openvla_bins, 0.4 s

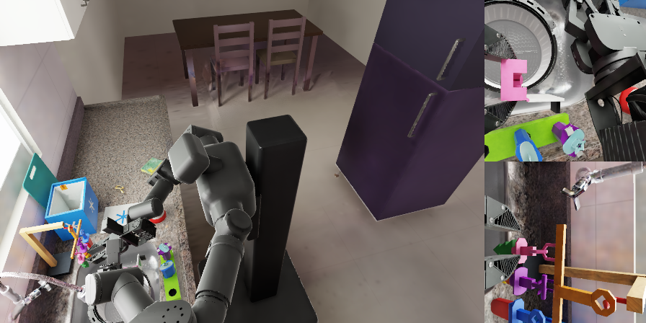R -587 362 1126, -88 46 14, -24 -67 70, 31. L -407 417 1061, -9 28 95, 98 -12 13, 47. Camera 1164, 0 -73 -69

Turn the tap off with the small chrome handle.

135 101 98 137 110 90 75 128 128 128 128 128 128 3
